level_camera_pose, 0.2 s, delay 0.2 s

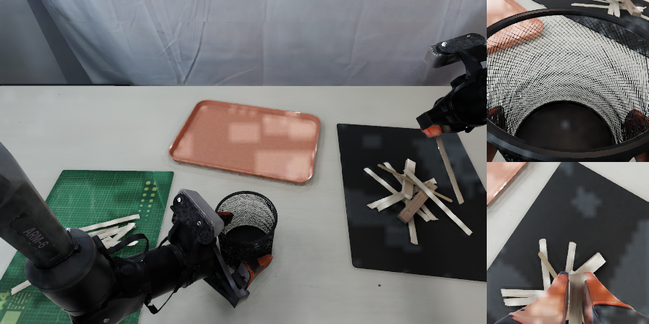R 304 346 414, -19 89 42, 92 1 40, 6. L -5 447 268, 72 42 56, 61 0 -79, 86. Camera 483, -1 72 70, 100 1 0
R576587353481589542592501540006 L499612317572542556561500421086

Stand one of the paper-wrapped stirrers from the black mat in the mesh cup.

R563580348492584554593486535000 L498612317572543555561501420079
